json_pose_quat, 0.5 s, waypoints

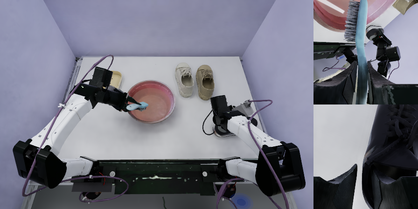R 261 -357 62, 41 -65 -64, -90 -39 -19, 21. L 254 97 213, 25 -63 -73, 71 -40 58, 16. Camera -111 12 849, 50 0 -86, 0 -100 0
{"right": {"position": [0.261, -0.357, 0.062], "rotation": [0.157, 0.734, -0.531, 0.393], "gripper": 0.021}, "left": {"position": [0.254, 0.097, 0.213], "rotation": [0.363, 0.835, 0.413, -0.032], "gripper": 0.016}}

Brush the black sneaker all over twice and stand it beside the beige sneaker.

{"right": {"position": [0.263, -0.357, 0.057], "rotation": [0.155, 0.726, -0.552, 0.380], "gripper": 0.019}, "left": {"position": [0.254, 0.098, 0.213], "rotation": [0.363, 0.835, 0.413, -0.035], "gripper": 0.000}}
